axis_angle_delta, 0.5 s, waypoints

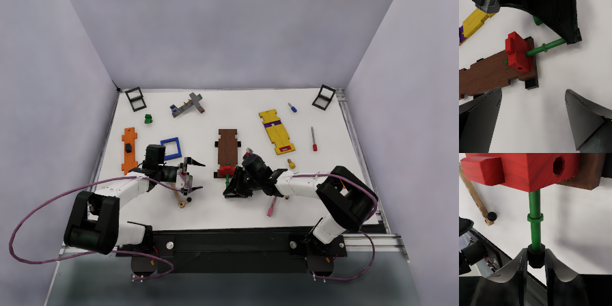R 189 8 41, 24 66 -71, -2 -73 -69, 19. L 232 111 97, 5 -95 -30, -88 10 -46, 78. Camera -184 -1 961, 51 1 -86, 0 -100 -1

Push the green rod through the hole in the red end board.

right position: 2.0 -0.1 -0.1; rotation: -0.29 -0.92 -0.26 0.9; gripper: 0.0
left position: 0.0 0.0 0.0; gripper: 7.9
